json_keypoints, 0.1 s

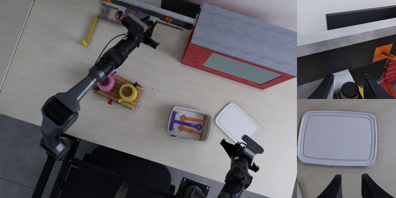R 250 -388 156, 48 -17 -86, -34 -94 -1, 21. L 571 100 251, 89 -31 -33, -33 -94 1, 32. Camera 180 -35 1232, 12 4 -99, 34 -94 0
{"right": {"points": [192.7, -368.2, 260.1, 256.8, -368.7, 156.6, 242.7, -407.5, 156.3]}, "left": {"points": [464.6, 137.7, 291.2, 562.9, 76.0, 251.3, 579.8, 124.8, 250.9]}}

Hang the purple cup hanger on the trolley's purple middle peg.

{"right": {"points": [192.6, -368.1, 260.1, 256.7, -368.4, 156.6, 242.5, -407.6, 156.2]}, "left": {"points": [454.3, 140.3, 294.8, 552.6, 78.6, 254.9, 569.6, 127.5, 254.6]}}
